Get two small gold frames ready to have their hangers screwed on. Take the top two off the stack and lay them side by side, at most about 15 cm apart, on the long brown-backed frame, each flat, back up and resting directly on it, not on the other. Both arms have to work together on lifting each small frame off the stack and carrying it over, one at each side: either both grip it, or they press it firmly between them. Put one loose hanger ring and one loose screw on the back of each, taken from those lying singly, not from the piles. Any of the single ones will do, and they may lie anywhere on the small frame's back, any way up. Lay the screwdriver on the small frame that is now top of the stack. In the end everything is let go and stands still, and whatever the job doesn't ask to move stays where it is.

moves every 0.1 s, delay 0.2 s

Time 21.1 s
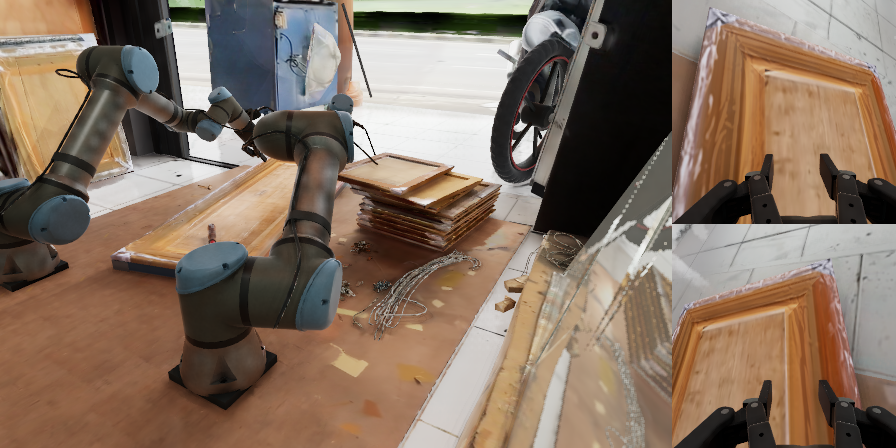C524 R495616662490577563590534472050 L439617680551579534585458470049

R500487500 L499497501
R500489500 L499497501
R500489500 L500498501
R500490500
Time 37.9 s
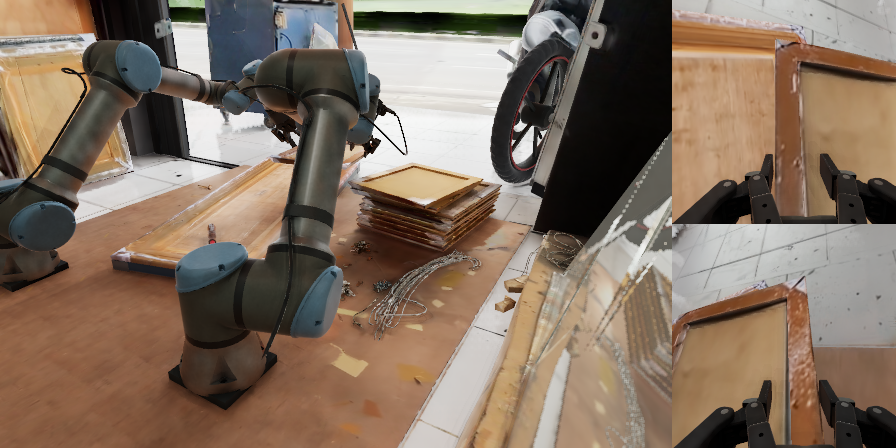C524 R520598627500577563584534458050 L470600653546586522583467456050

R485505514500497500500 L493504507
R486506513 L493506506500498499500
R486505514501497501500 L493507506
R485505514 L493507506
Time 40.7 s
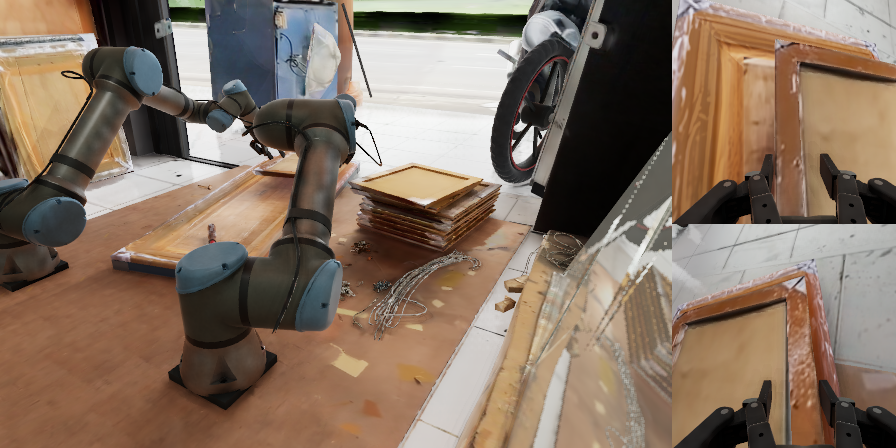C524 R498617657492577563589534469050 L445617676543586529588467467050

R485506512 L495506506
R487509509 L497509504
R489511507500498501500 L499513502499500500500
R490513506 L499515501
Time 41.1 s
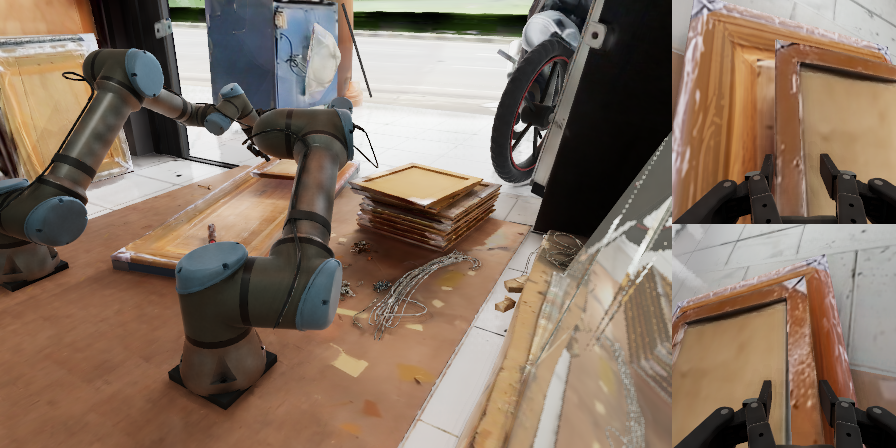C524 R495620661492578563590533471050 L442620679543585530589466468050

R490508505 L500510500
R492506503 L502507499
R493505502 L503507498
R494506502 L504508498
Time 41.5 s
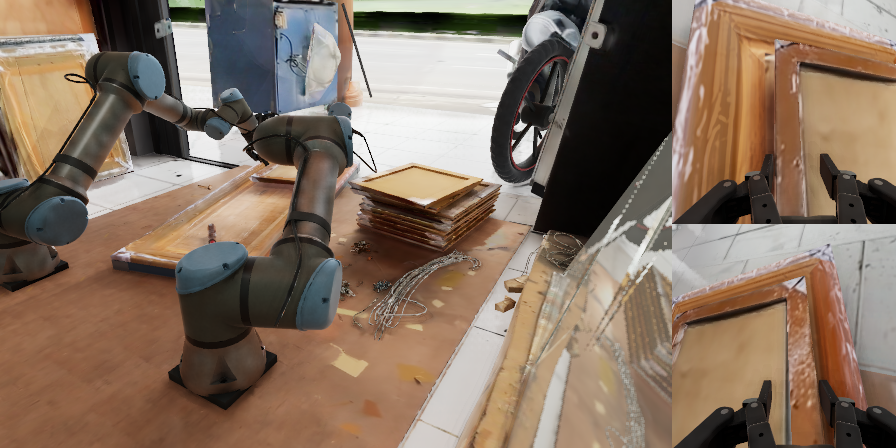C524 R494624662491578562590534471050 L441624680542586529589467469050

R494504502 L504506498
R496502501 L502503499
R498499500 L500500499
R500497499 L497498500
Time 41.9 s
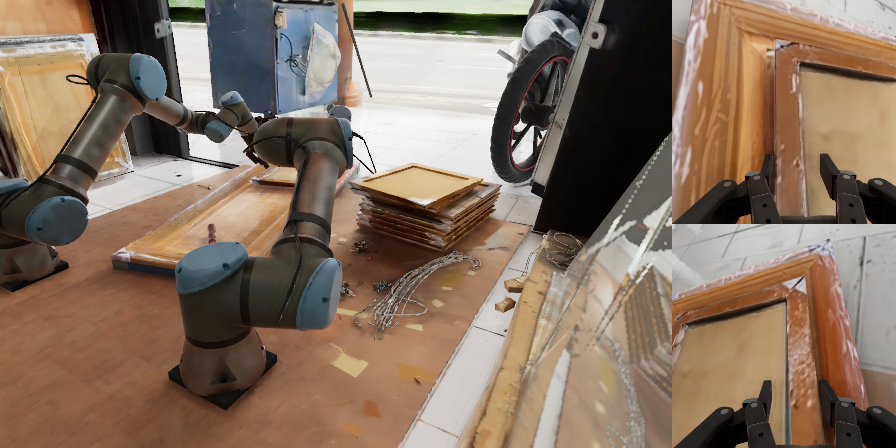C524 R494626663491578562590534471050 L441627680542586529589467469050

R504496499 L495497500
R504489499 L496490501
R504483500 L497485501
R502480500 L499481501
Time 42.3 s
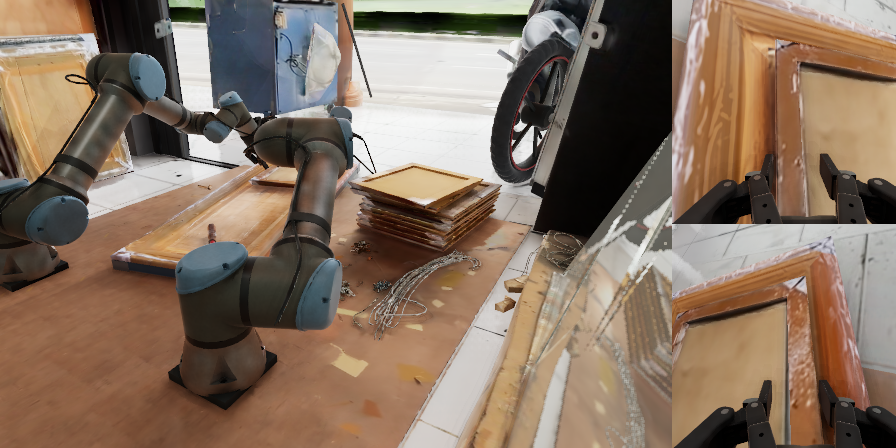C524 R495626662490578562590534472050 L440627680543586529589466469049

R502479500 L499481501
R502478500 L499481501
R502478500 L499481501
R502483501 L499485501
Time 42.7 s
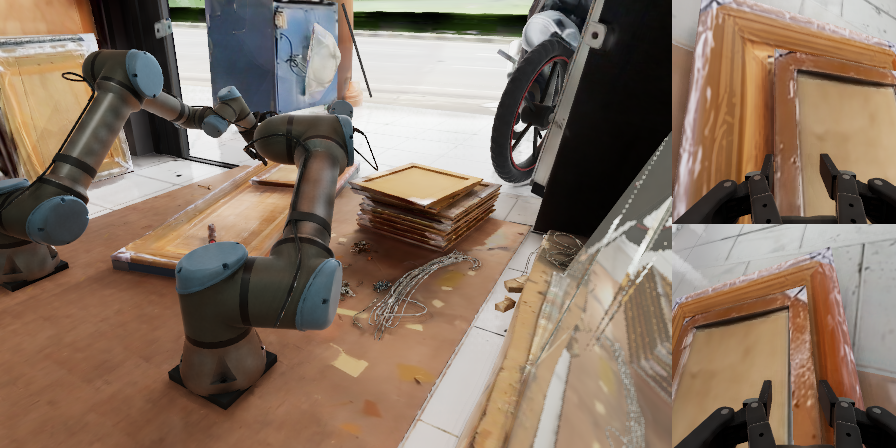C524 R495621662490578562590534472050 L439622680543586529589466469049

R502485500 L500491501
R501486501 L500496501
R501486500 L500496501
R501487500 L500497501
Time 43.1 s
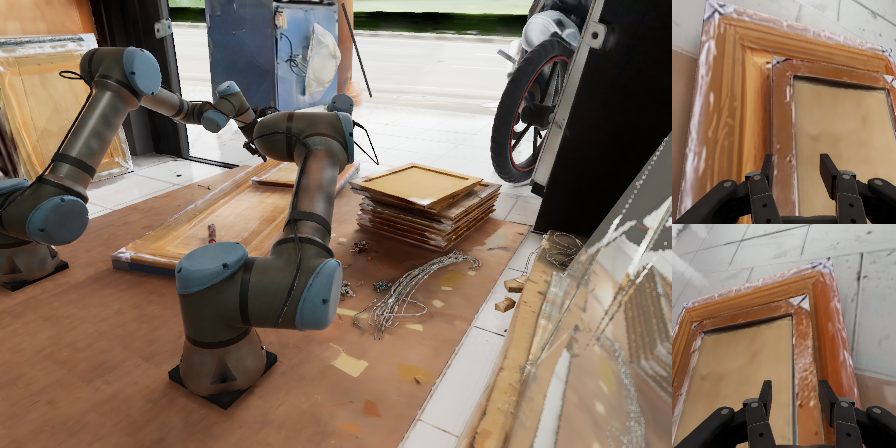C524 R495616662490578562590534472050 L439618680543586529589466469049

R501488500 L500497501
R501488500 L500498501
R501489501
R501489501
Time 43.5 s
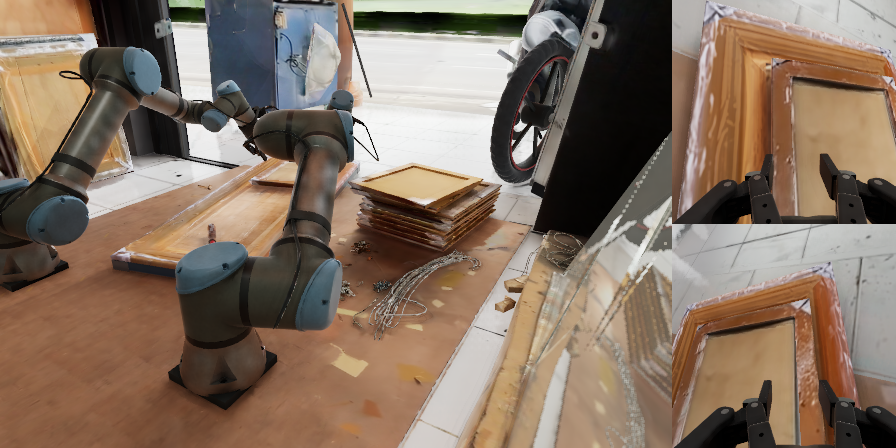C524 R495613662490578562590534472050 L439618680543586529589466469049

R501490501
R501492500
R501491500
R501490500
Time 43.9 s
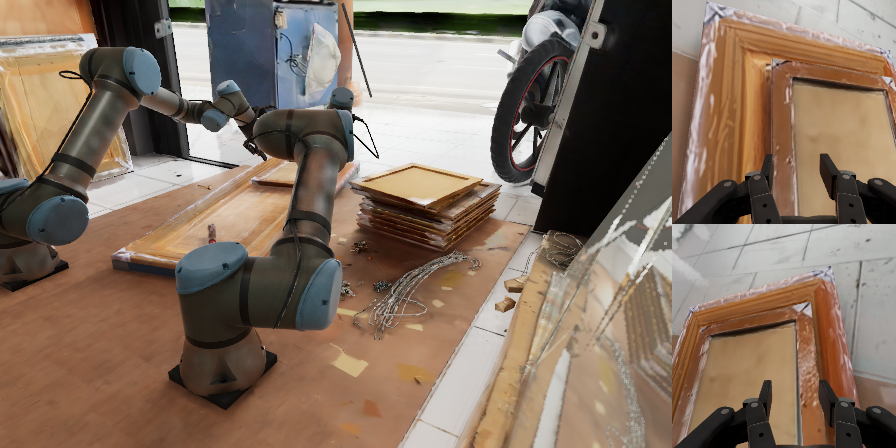C524 R495612662490578562590534472050 L439617680543586529589466469049

R501491500
R501492500
R501492500
R501492500
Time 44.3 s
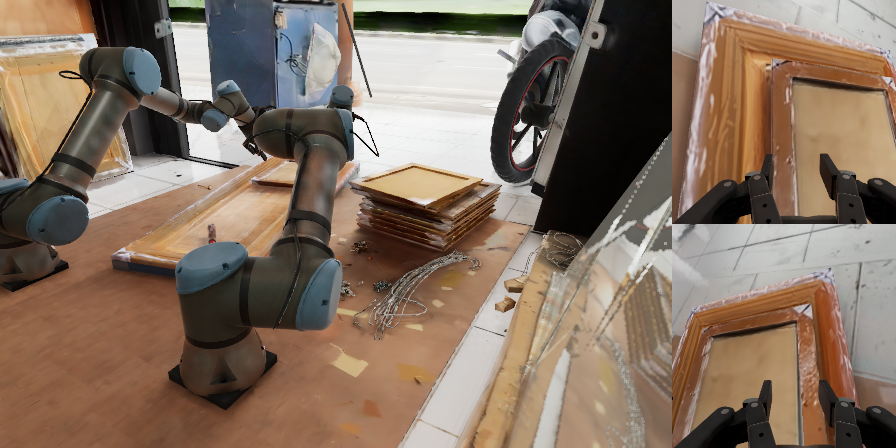C524 R495610662490578562590534472050 L439617680543586529589466469049

R501492501
R501492501
R501492501
R501495500
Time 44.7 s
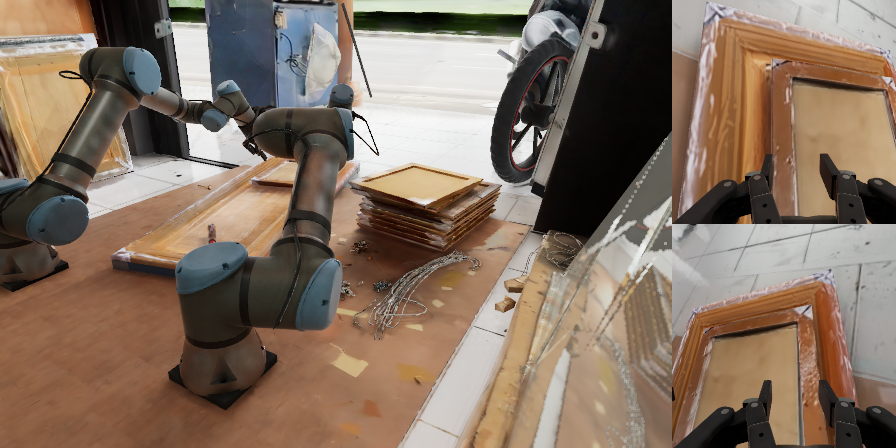C524 R495609662490578562590534472050 L439617680543586529589466469049

R501493500
R501493500
R501493500
R501493500
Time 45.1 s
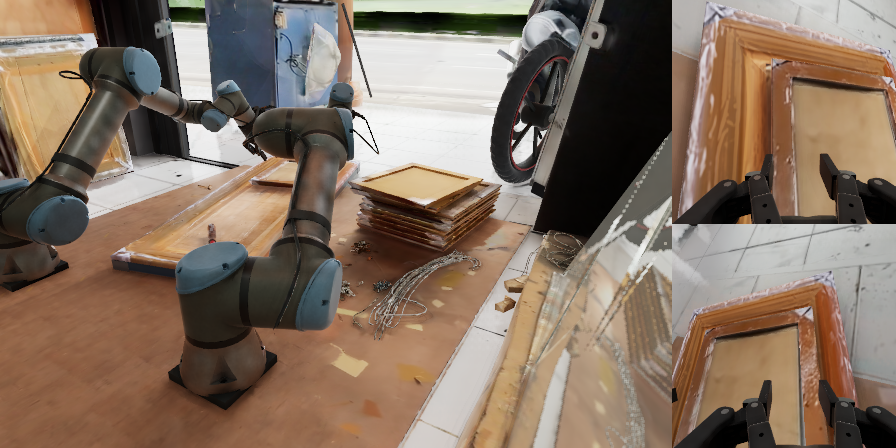C524 R495608662490578562590534472050 L439617680543586529589466469049

R501494500
R501494500
R501495500
R501495500
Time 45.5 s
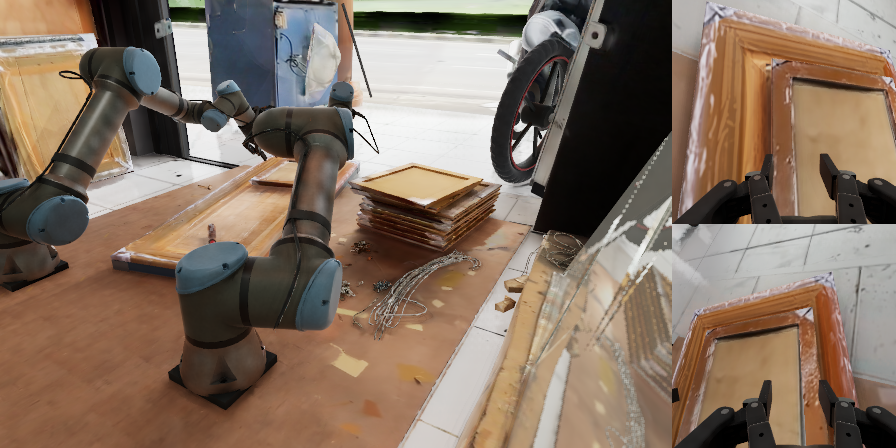C524 R495608662490578562590534472050 L439617680543586529589466469049

R501497500
R500498500
hold
hold
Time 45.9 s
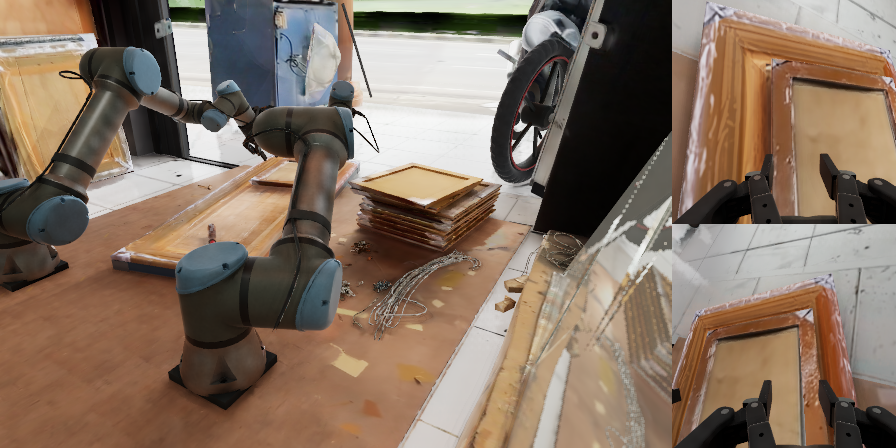C524 R496607662490577562590534472050 L439617680543586529589466469049

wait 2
R506499497
R523495487499502500500
R548490472499505500500
R572485454498508500500
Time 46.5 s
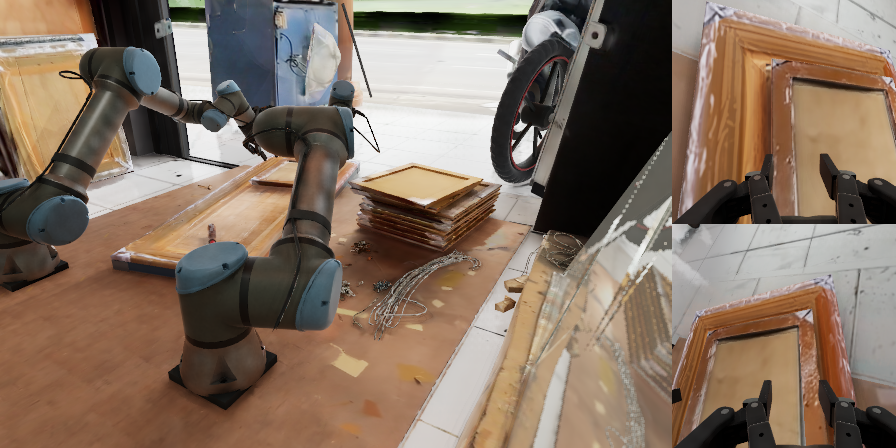C524 R497606661490578562590534472050 L439617680543586529589466469049

R589481437497510501500
R598479419496511501500
R601479402496512502500
R597480387496513502500
